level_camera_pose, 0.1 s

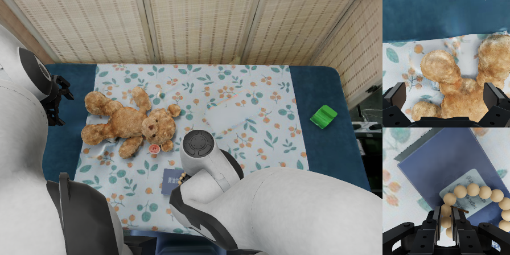R 13 789 165, 0 100 1, -66 1 -75, 12. L -407 643 337, 0 100 0, 10 0 99, 84. Camera 868, 0 92 39, 100 1 0
R503697291500600501434501425012 L398661334500600500510500599084

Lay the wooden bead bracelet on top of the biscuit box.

R504701290500600501434500425004
